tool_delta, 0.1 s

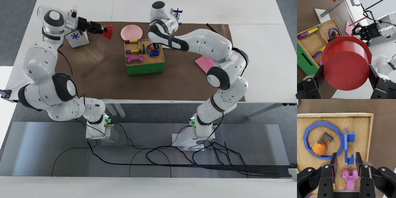R 55 950 753, -1 100 -1, 11 -1 -99, 36. L -267 798 757, 88 48 7, 46 -78 -43, 75. Camera 1193, 1 93 36, 100 -1 0

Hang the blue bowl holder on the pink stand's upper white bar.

R500499511500501499501 L500500500500500500459
